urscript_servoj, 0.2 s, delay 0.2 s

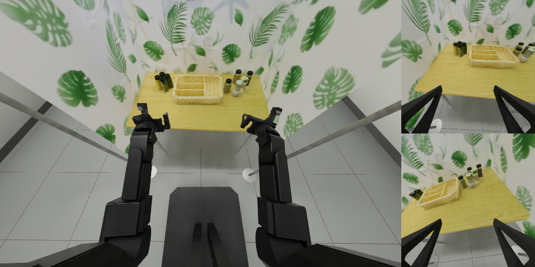R joints 4 -1 -6 -106 -16 -4 35, 550 -230 202, 92 1 -38, -12 -95 -30, 100. L joints -3 -5 2 107 6 1 -33, 560 239 221, 94 2 -34, 3 -100 2, 99. Torso joints 19. Base. Camera 217 26 642, 50 0 -87, 0 -100 0
servoj([0.0763, -0.0229, -0.1125, -1.8540, -0.2851, -0.0676, 0.6067]) # right
rq_move(1) # right
servoj([-0.0553, -0.0825, 0.0371, 1.8590, 0.0977, 0.0232, -0.5810]) # left
rq_move(3) # left
set_torso([0.019])
set_base([0.000, 0.000, 0.0000])

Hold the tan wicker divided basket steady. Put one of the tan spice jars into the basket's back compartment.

rq_move(2) # right
set_base([0.020, 0.005, 0.0000])
